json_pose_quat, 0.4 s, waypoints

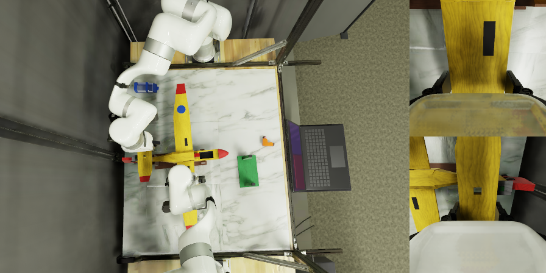R 253 -13 226, -1 5 -100, 100 6 0, 56. L 90 137 130, -1 9 -100, -100 -6 1, 76. Camera 16 134 1284, -1 -17 -98, -100 3 0
{"right": {"position": [0.253, -0.013, 0.226], "rotation": [0.020, -0.684, -0.729, -0.017], "gripper": 0.056}, "left": {"position": [0.090, 0.137, 0.130], "rotation": [0.030, -0.726, 0.686, 0.036], "gripper": 0.076}}

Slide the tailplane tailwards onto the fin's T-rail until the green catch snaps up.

{"right": {"position": [0.253, -0.015, 0.217], "rotation": [0.020, -0.685, -0.728, -0.015], "gripper": 0.015}, "left": {"gripper": 0.035}}
